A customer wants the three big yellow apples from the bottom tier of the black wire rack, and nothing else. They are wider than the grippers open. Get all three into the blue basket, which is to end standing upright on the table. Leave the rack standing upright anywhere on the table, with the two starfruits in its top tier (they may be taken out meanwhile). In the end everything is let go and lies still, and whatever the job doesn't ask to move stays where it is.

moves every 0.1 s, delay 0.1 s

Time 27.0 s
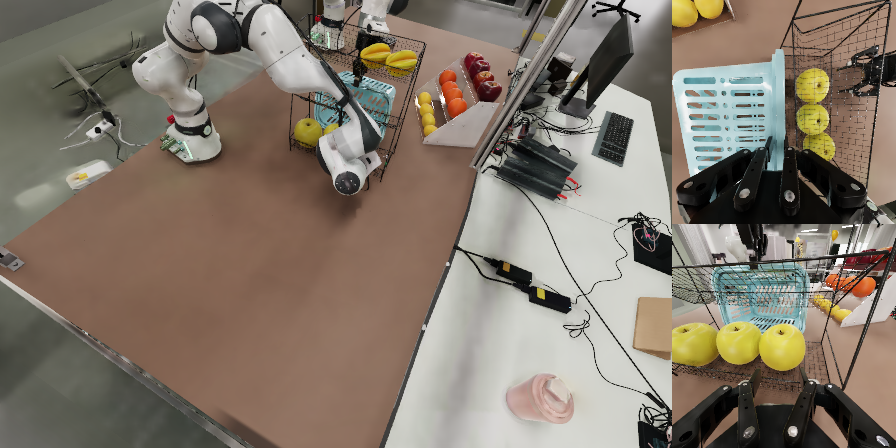C555 R535700464519551584597501478063e444588454 L532666529488597478458475413022e534579661

L504513500501494499490
L504513500501494499490
L504513500501494499490
L505513500501494499490
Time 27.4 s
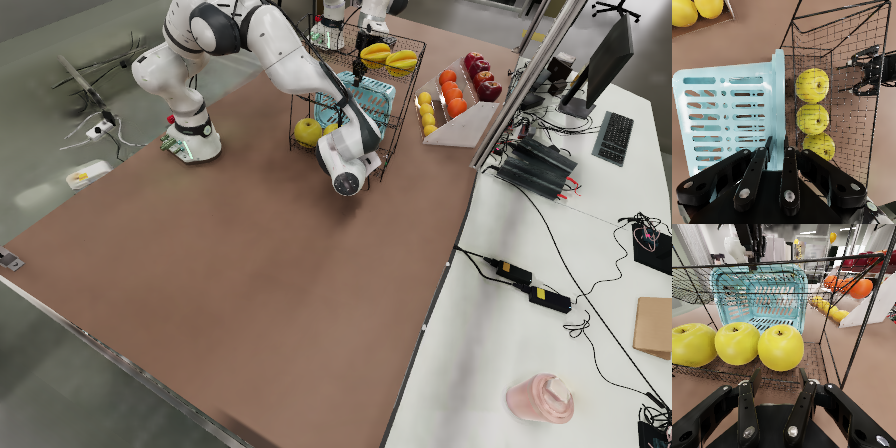C555 R535700464520550584597501477063e443587453 L532666529488597478458475413022e533579661

L505513500501494499490
L505513500501494499490
L505513500501494499490
L505513500501494499490
L505513500501494499490
L505513500501494499490
L505513500501494499490
L505513500501494499490
L505513500501494499490
L505513500501494499490
L505513500501494499490
L505513500501494499490
L505513500501494499490
R500503502 L505513500501494499490
R501505505 L505513500501494499490
R503511512 L505513500501494499490
R506515519 L505513500501494499490
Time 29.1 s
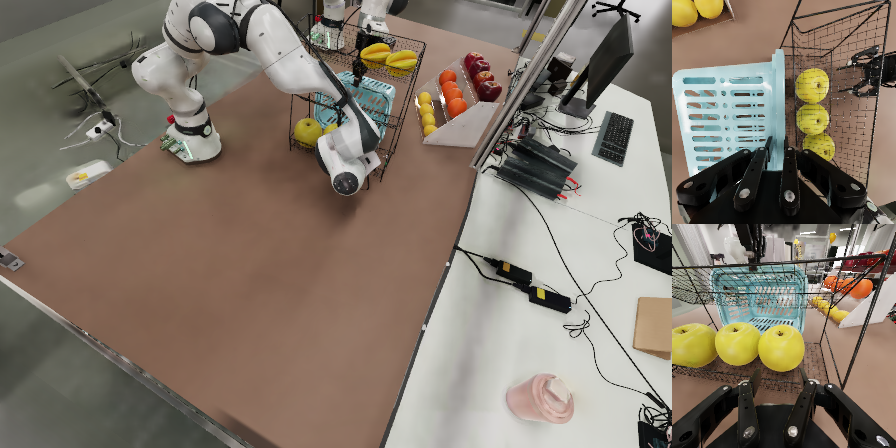C555 R535700465520550584597501476063e443587453 L532667529488597478458475413022e533579661

R508518527502499499495 L505513500501494499490
R511519533503499499495 L505513500501494499490
R513517538506500498488 L505513500501494499490
R515514540508502498491 L505513500501494499490
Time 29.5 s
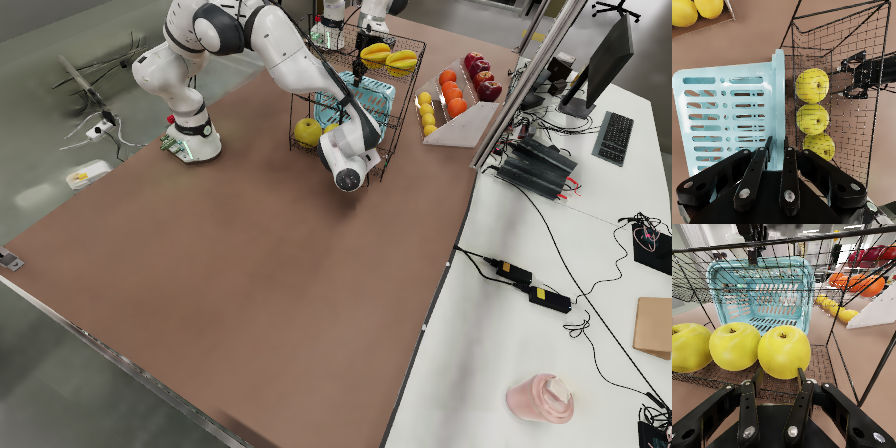C555 R535704472518550585598501479056e445588455 L532667529488597478458475413022e533579661

R514510541510502497486 L505513500501494499490
R513507541511503497493 L505513500501494499490
R512505540512503496495 L505513500501494499490
R513504539512504496500 L505513500501494499490
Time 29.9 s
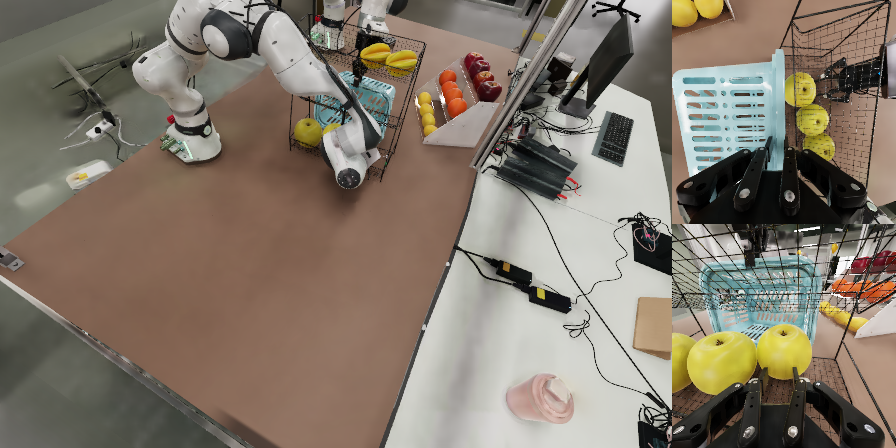C555 R537706485519542589598501479041e447590456 L532667528488597478458475413022e533579661

R515503536511504497500 L505513500501494499490
R516503534509503497500 L505513500501494499490
R519502532508503497500 L505513500501494499490
R520503534508503498500 L505513500501495499490
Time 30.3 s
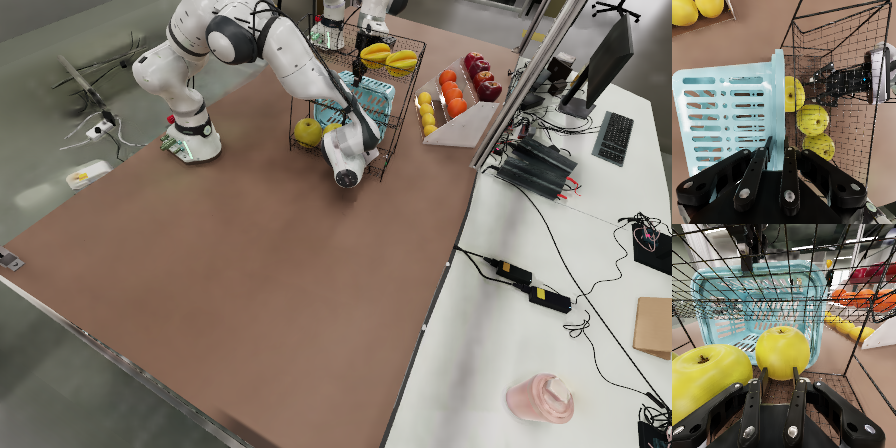C555 R539706494521535591597501477042e448592456 L531667529488597478458475413022e533579661

R521504534507503498500 L506513501501496499490
R522505532507503498500 L506513501501496499490
R521505528506503498500e510519499 L506512501501496499490
R521505524506503498500e510520497 L506512501501496499490
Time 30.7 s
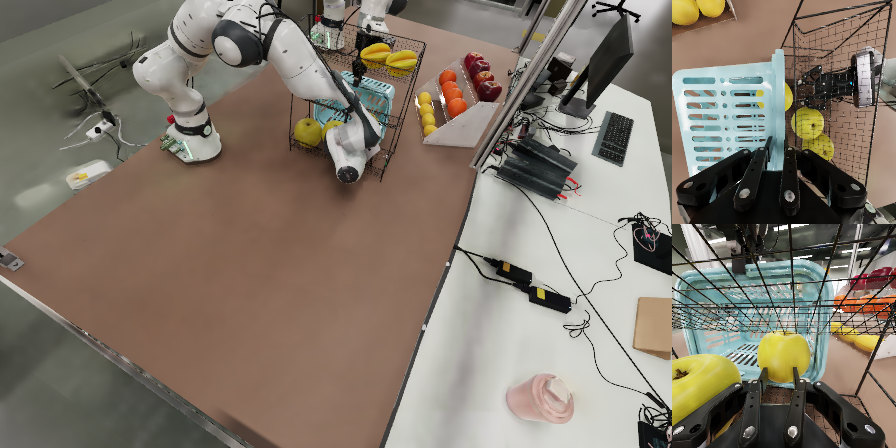C555 R542705505523529593597501476042e450594458 L531667528489597478459475412022e533579661

R520504516506502498500 L506512501501496499490
R518503509506503498500 L506512501501496499490
R516502499504503498495 L506512501501496499490
R514501493503503498495 L506512501501496499490
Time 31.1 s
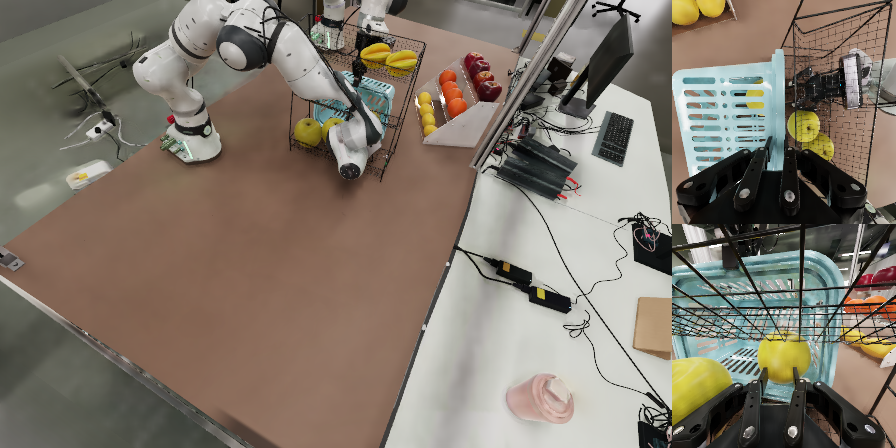C555 R544706511522527594597501477041e451596459 L531667528489597478459475412022e533579661

R510499481501502499490 L506512501501496499490
R506497471499502500494 L506512501501496499490
R501496460497501500493 L506512501501496499490
R495494453495499501500 L506512501501496499490
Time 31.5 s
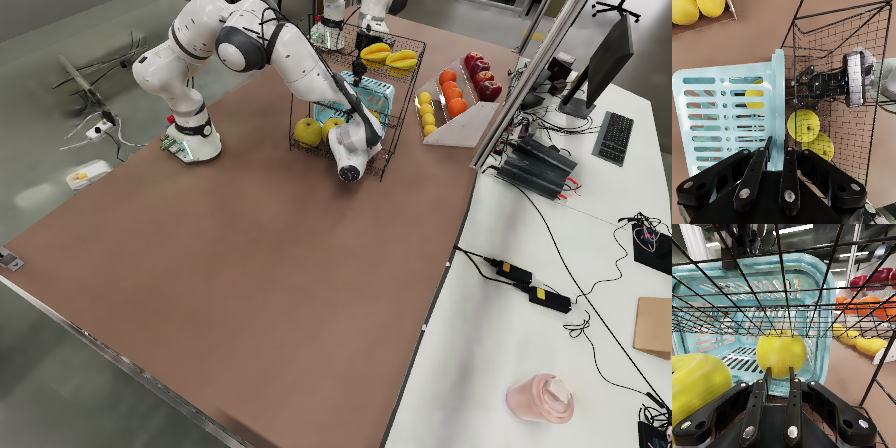C555 R544706507524528593597500475030e451596458 L531667528489597478459475412022e533579661

R493491454495498502500 L506512501501496499490
R488488455495498503509 L506512501501496499490
R485487456495498503509 L506512501501496499490
R482488457495498504506 L506512501501496499490
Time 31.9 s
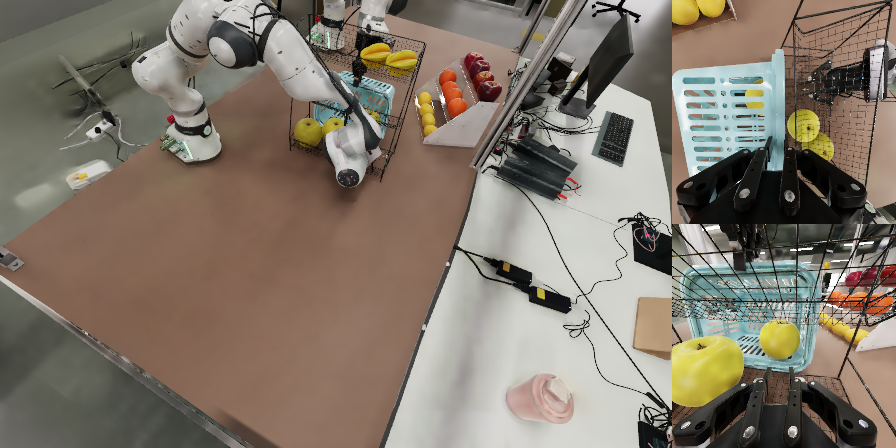C555 R542705493523535591597498476033e448593455 L531667528489597478459475412022e533579661

R476487460495499504512 L506512501501496499490
R470487462495499504512 L506512501501496499490
R468487467495499504512 L506513501501496499490
R461487476496499504519 L506512501501496499490
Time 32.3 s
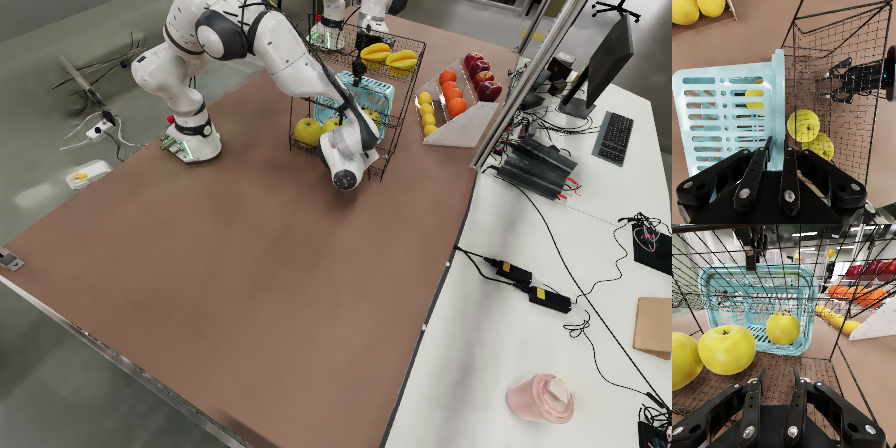C555 R537704481522542588597498477043e445589454 L531667528489597478459475412022e533579661

R456487484497500504513 L506512501501496499490
R455488491498500503511 L506512501501496499490
R458489499 L506512501501496499490
R464491503499499501500 L506512501501497499490
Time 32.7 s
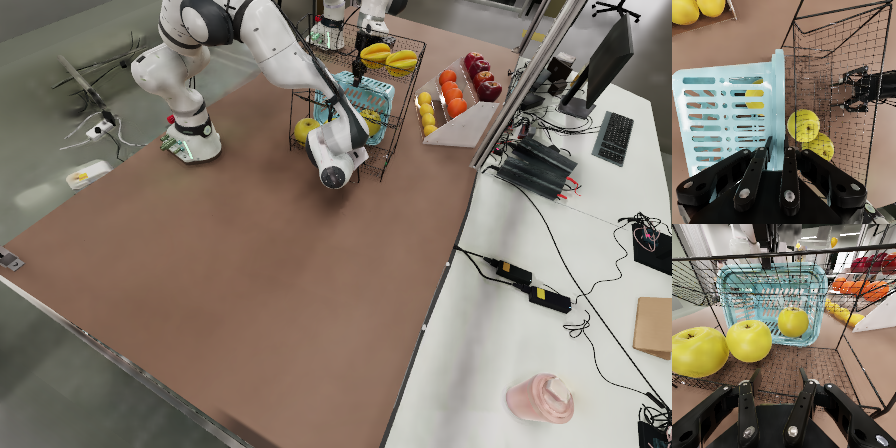C555 R525701474520548585597500477062e439581454 L531667528489597478459475412022e533579661

R470493505e481481502 L506512501501497499490
R476494504e483484501 L506512501501497499490
R481495503499500500500 L506512501501497499490
R486496502 L506512501501497499490
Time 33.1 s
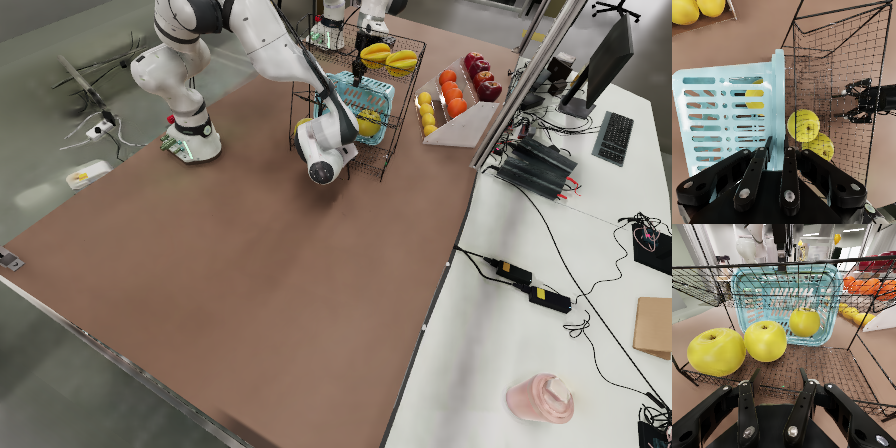C555 R516700475519549585598501478062e435576456 L531667528489597478459475412022e533579661

R488496502 L506512501501497499490
R490496502 L506512501501497499490
R491497502 L506512501501497499490
R491497501 L506512501501497499490
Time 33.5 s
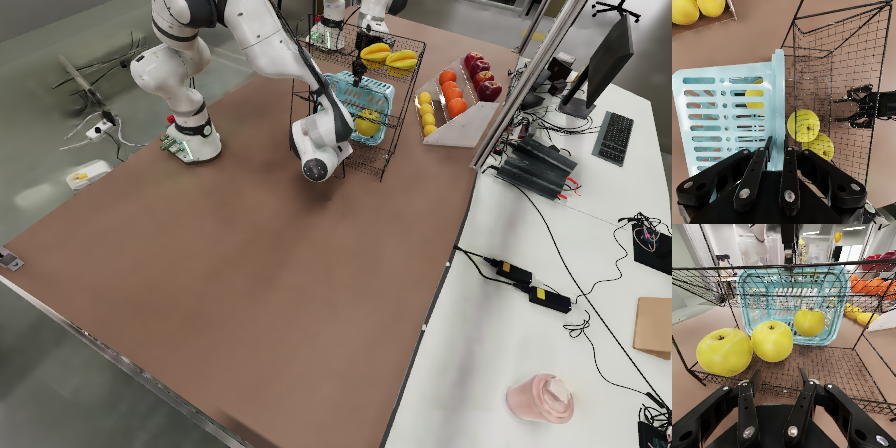C555 R513700476519550585597501478062e432574456 L531667528489597478459475412022e533579661

R493497501499501499500 L506512501501497499490
R496497500 L506512501501497499490
R499496500 L506512501501497499490
R502496499 L506512501501497499490
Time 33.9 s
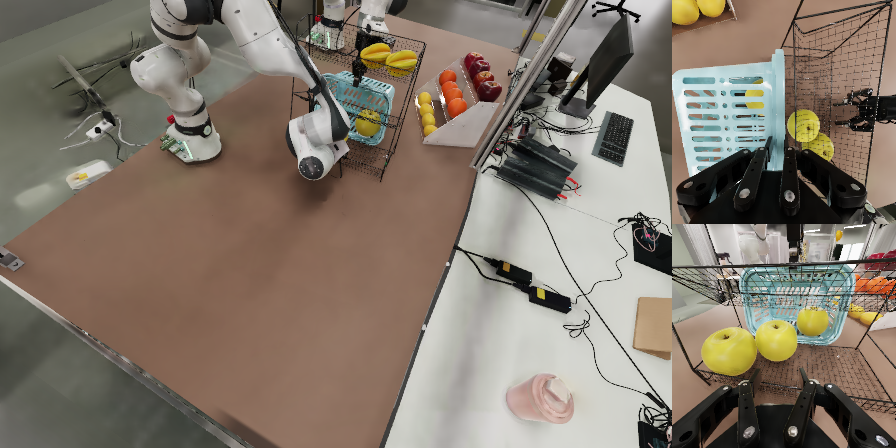C555 R510700477519551584597501478062e431572457 L531667528489597478459475412022e533579661

R503497499 L506512501501497499490
R503498499 L506512501501497499490
R502499499 L506512501501497499490
L506512501501497499490
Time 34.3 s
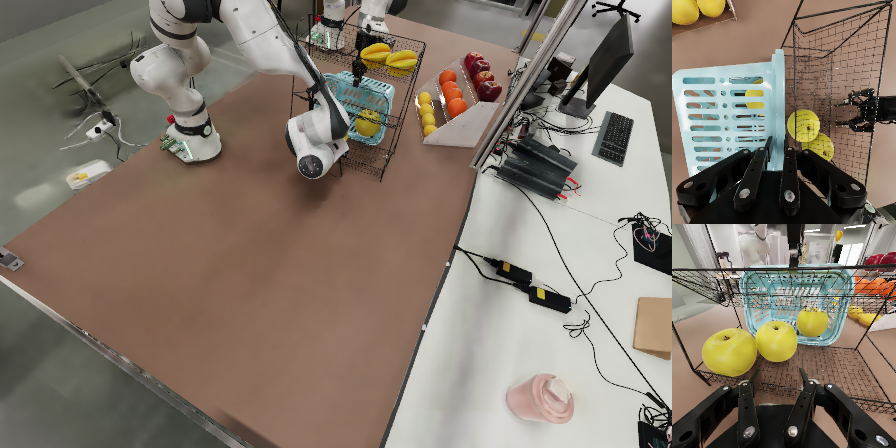C555 R510699476519551584597500477062e430572457 L531667528489597478459475412022e533579661

L506512501501497499490
L506512501501497499490
L506512501501497499490
L506512501501497499490
L506512501501497499490
L506512501501497499490
R501501503 L506512501501497499490
R501503506501500500500 L506512501501497499490
R501507514 L506512501501497499490
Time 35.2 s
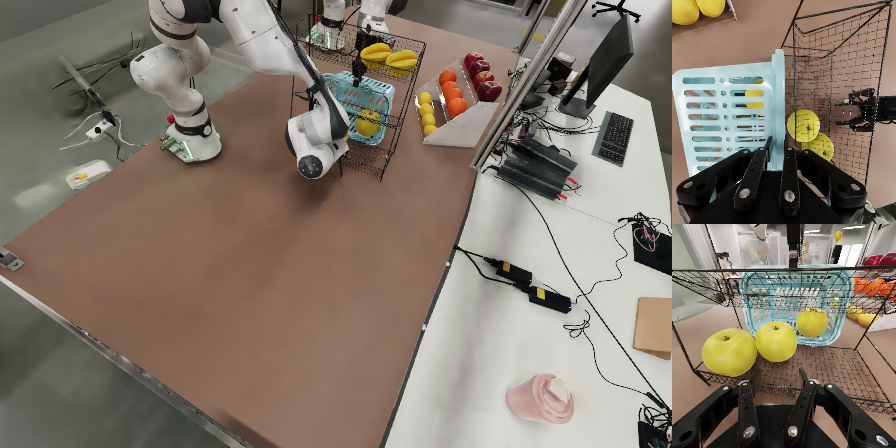C555 R510699476520550584597500477062e430572457 L531667528489597477459475412022e533579661

R501511521502500500500 L506512501501497499490
R501517528503500500500 L506512501501497499490
R501521534504500499500 L506512501501497499490
R503522537505500499491 L506512501501497499490
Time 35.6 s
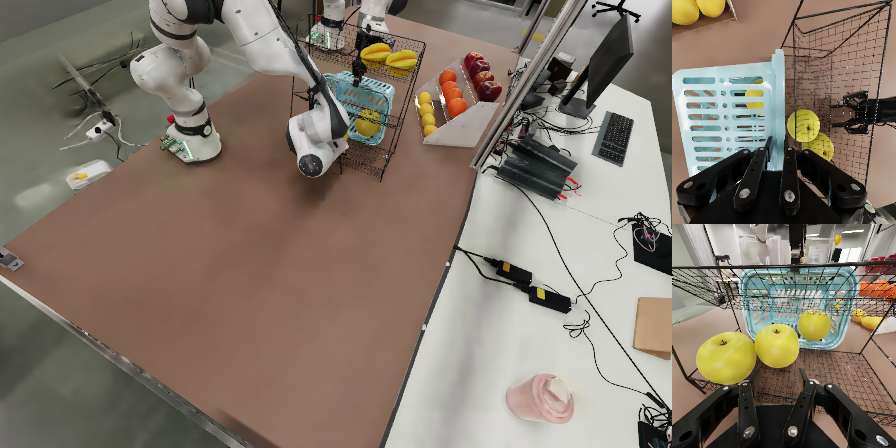C555 R510700482520548585597500477062e431572457 L531667528489597477459475412022e533579661

R505521538506500499491 L506512501501497499490
R509517538508500499482 L506512501501497499490
R513514537509501498488e517520491 L506512501501497499490
R516510535509501498491e516520490 L506512501501497499490
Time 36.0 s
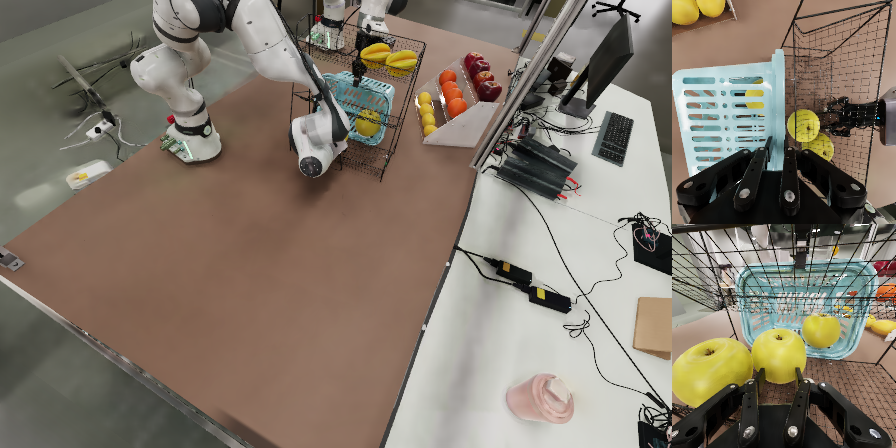C555 R511704492521543588597500477051e434575457 L531667528489597477459475412022e533579661

R519508533509502498500 L506512501501497499490
R521506530509502498500 L506512501501497499490
R521505528508502498500 L506512501501497499490
R520505527507502498500 L506512501501497499490
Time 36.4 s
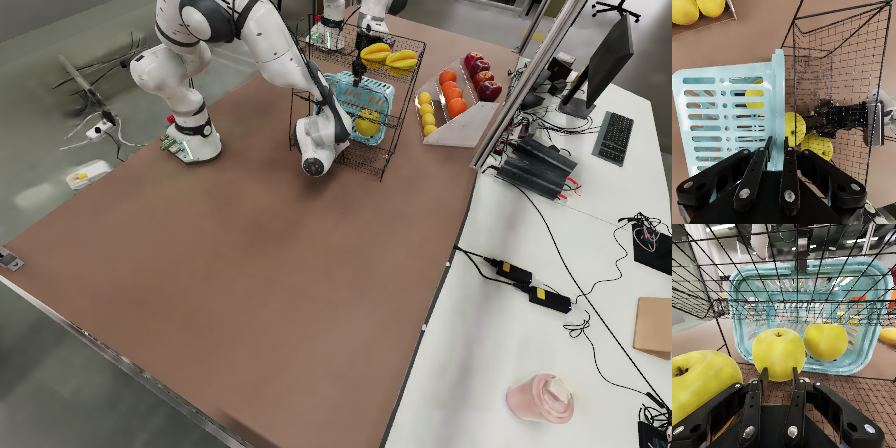C555 R515705504523534591597500476041e438579456 L531667528489597477459475412022e533579661

R519505528506501499500 L506512501501497499490
R518506529506501499500 L506512501501497499490
R518507530505501499500e514519496 L506512501501497499490
R516508527505500499500e513519496 L506512501501497499490
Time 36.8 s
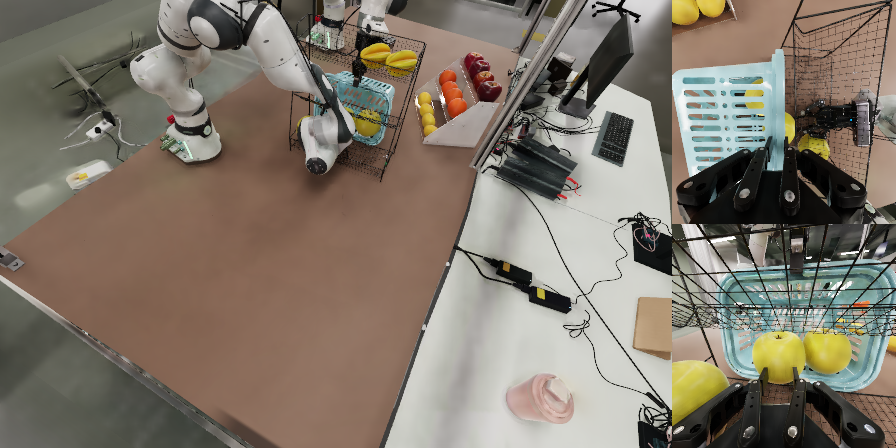C555 R519704512525528593597500474041e441582456 L531667528489597477459475412022e533579661

R514508526504500499500 L506512501501497499490
R510507519504500499500 L506512501501497499490
R507508514503500500500 L506512501501497499490
R503508507 L506512501501497499490
